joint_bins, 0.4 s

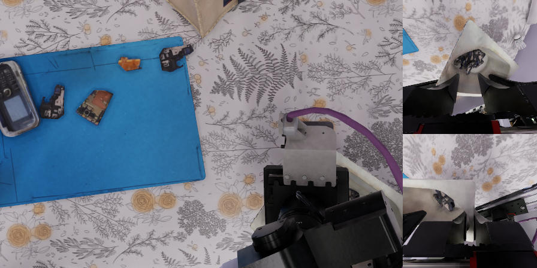R joints 6 41 45 -70 2 43, 134 -271 131, 41 1 -91, -55 -79 -25, 12. L joints -66 129 133 -73 -8 -66, 197 -155 161, 27 -27 -92, -1 -96 28, 48. Camera 307 1 849, -1 -1 -100, 0 -100 1

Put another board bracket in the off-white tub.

128 128 129 128 128 130 0 178 59 50 154 136 178 151
